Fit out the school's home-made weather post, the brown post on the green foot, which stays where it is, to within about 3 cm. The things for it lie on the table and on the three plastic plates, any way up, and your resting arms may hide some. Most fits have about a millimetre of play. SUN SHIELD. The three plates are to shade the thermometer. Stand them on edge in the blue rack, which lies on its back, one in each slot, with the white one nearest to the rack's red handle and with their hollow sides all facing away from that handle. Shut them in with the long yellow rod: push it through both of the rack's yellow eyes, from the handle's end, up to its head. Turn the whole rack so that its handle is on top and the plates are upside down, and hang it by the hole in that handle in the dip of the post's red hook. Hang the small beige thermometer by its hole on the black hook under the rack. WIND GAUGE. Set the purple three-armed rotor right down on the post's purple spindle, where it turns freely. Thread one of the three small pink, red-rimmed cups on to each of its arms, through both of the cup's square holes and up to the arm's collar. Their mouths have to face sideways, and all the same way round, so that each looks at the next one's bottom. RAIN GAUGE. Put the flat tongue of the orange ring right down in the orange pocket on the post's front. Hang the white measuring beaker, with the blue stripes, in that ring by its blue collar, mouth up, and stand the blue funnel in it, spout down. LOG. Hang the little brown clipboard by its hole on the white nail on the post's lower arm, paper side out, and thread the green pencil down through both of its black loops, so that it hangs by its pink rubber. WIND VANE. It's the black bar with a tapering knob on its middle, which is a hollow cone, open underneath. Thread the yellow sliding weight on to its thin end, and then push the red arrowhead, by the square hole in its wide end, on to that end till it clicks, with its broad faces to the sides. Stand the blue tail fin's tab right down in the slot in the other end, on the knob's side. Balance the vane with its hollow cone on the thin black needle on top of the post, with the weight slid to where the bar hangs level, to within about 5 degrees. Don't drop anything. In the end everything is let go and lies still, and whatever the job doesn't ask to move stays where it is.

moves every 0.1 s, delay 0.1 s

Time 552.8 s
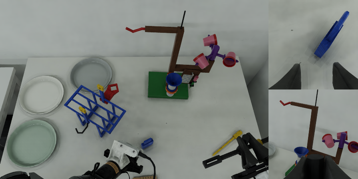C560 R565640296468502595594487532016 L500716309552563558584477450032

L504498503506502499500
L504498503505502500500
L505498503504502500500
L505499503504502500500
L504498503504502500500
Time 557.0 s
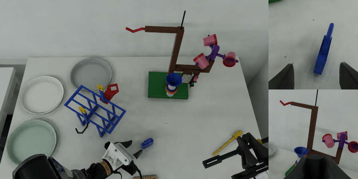C560 R565640296468502595594487532016 L502715313571541557567487427045

L502495502502506502500
L501495502502506502500
L501496501502506502500
L502496502502506503500
L502496502502506503500
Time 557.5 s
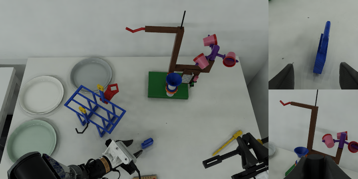C560 R565640296468502595594487532016 L502715313574543552561490421045

L501496502502506503500
L501496502502505503500
L501497502502505503500
L500498502502505503500
L499498503502505504500
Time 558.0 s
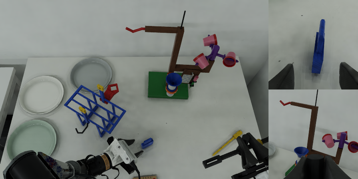C560 R565640296468502595594487532016 L503716313576546546554494416045

L499499503503506504500
L499500500503507504500
L499501497502508504500
L499501496502506504500
L498500498501503502500
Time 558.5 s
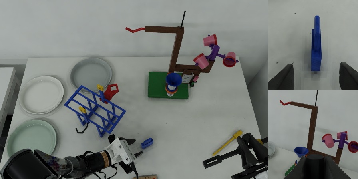C560 R565640296468502595594487532016 L504717313578549539546499411045

L498498501
L498497502
L498497502
L498497502
L499497502
L499498501
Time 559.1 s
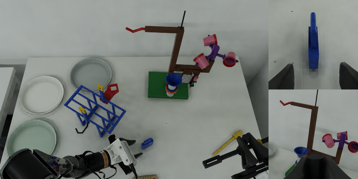C560 R565640296468502595594487532016 L503717312578550538544500410045

hold
hold
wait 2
L507508502499500501493
L514515504498500501493
L513514505499500501495
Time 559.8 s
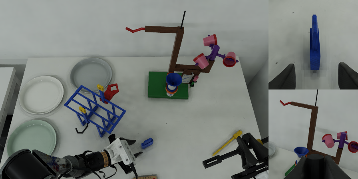C560 R565641296468502595594487532016 L504717313578550538544500410041

L515513505499500501491
L515511506500500500492
L515510507
L513508506
L512505505
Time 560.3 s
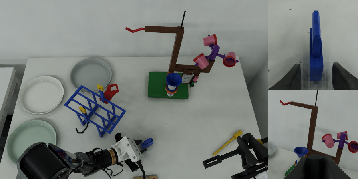C560 R565641296468502595594487532016 L509722316577551538544500410031

L511503505
L510504504
L508503503
L505500502501500500500
L503496503
